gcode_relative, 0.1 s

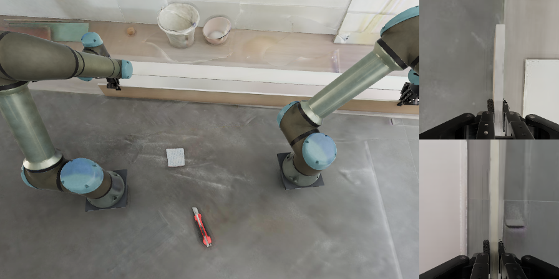R 292 -1004 98, 0 0 -100, -98 18 0, 11. L 554 404 99, 0 0 -100, 98 -18 0, 11. Camera -281 -13 1122, 42 -3 -91, -10 -99 -2

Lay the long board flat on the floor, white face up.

T1 G91 G1 X6.2 Y-8.1 Z-0.1 A0.0 B0.0 C0.0 S0.0
T2 G91 G1 X8.8 Y-8.5 Z-0.6 A0.0 B0.0 C0.0 S0.0
